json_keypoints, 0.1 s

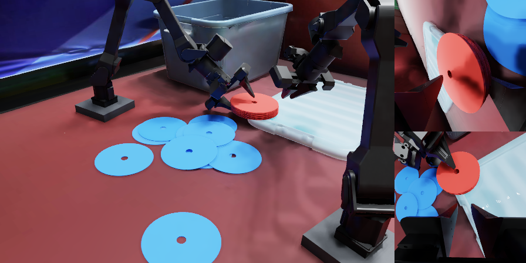R 290 -91 125, 6 51 -86, 90 -40 -18, 26. L 292 66 53, 36 -68 -64, -31 56 -77, 74. Camera -516 -527 499, 62 62 -49, 71 -71 0
{"right": {"points": [283.0, -152.7, 227.6, 269.1, -81.9, 129.1, 310.3, -100.4, 120.6]}, "left": {"points": [248.2, 147.0, 129.7, 277.2, 92.3, 16.7, 306.3, 39.6, 88.6]}}

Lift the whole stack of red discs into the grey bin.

{"right": {"points": [283.1, -152.6, 227.7, 269.2, -81.9, 129.1, 310.2, -100.4, 120.7]}, "left": {"points": [242.7, 157.8, 135.5, 280.4, 87.4, 38.4, 300.3, 51.3, 101.4]}}
